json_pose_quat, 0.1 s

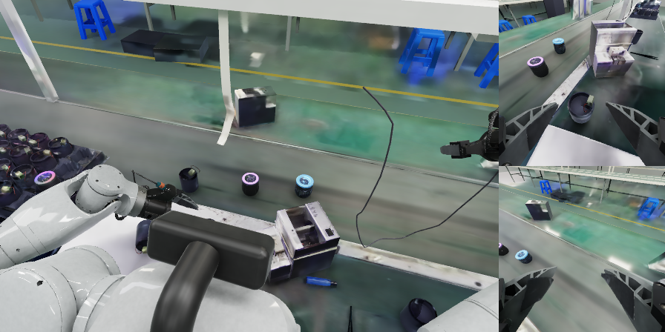R 642 -419 284, 66 39 -64, 51 -86 0, 78. L 343 203 113, 39 -66 -64, -86 -51 0, 79. Camera -87 -88 774, 70 22 -68, 31 -95 0
{"right": {"position": [0.642, -0.419, 0.284], "rotation": [0.112, -0.874, -0.240, -0.408], "gripper": 0.078}, "left": {"position": [0.343, 0.203, 0.113], "rotation": [0.209, 0.786, -0.450, 0.370], "gripper": 0.079}}

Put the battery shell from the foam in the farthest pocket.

{"right": {"gripper": 0.079}, "left": {"position": [0.343, 0.202, 0.111], "rotation": [0.210, 0.785, -0.451, 0.368]}}
